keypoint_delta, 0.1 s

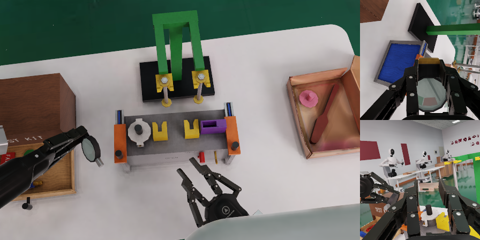R 17 703 151, -63 -27 73, 72 14 68, 31. L -235 774 243, 52 53 67, 45 -84 32, 32. Camera 980, 0 94 34, 100 0 0

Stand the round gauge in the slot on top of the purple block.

R502500502497500497503501503 L536518482488488508528438527
